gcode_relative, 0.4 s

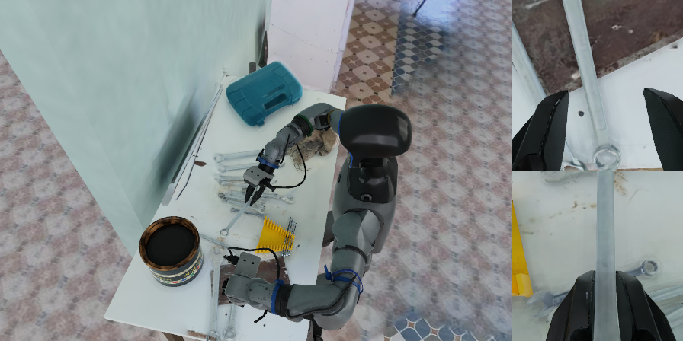R 287 -13 59, 29 67 -68, 94 -33 6, 12. L 237 262 69, 9 -27 -96, -99 5 -10, 45. Camera 121 562 980, 15 -59 -79, -97 -24 0

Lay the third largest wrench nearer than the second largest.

T1 G91 G1 X-25.5 Y51.0 Z-2.2 A-1.4 B-0.8 C8.1 S0.0
T2 G91 G1 X0.0 Y0.0 Z0.0 A0.0 B0.0 C0.0 S45.8
